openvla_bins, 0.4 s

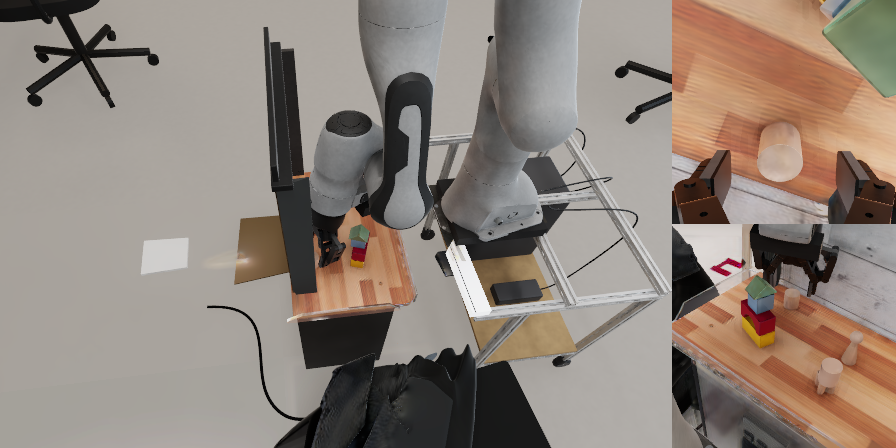R -42 55 895, -19 65 74, 51 71 -49, 59. Camera 819, 1 -57 -82

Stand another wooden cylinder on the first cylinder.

126 134 135 128 128 128 177
